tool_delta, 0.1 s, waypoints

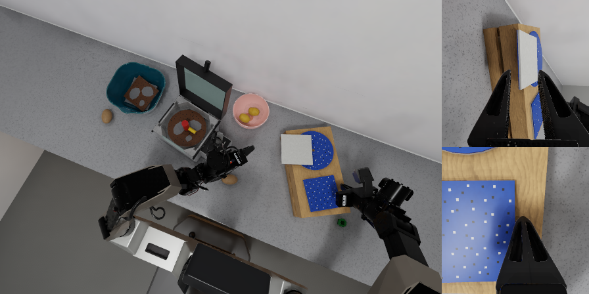R 424 784 53, -7 86 50, 99 0 14, 0. L 99 748 179, 79 32 53, 42 -91 -7, 27. Camera 907, 0 97 24, 100 0 0

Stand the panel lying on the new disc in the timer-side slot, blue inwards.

R491503500500500500500 L450503541487504479501
